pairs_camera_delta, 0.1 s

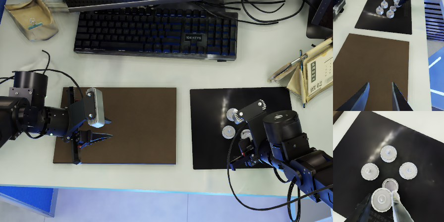R 193 64 854, -24 -16 96, 88 -44 15, 29. L -135 39 821, 79 13 59, 16 90 -40, 32. Camera 861, -3 -39 -92

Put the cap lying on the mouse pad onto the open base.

R: position x=+6 y=+1 z=+0 rotation rx=-1.8 ry=+0.1 rz=-1.1 grip=-11 | L: position x=+0 y=+0 z=+0 grip=+1
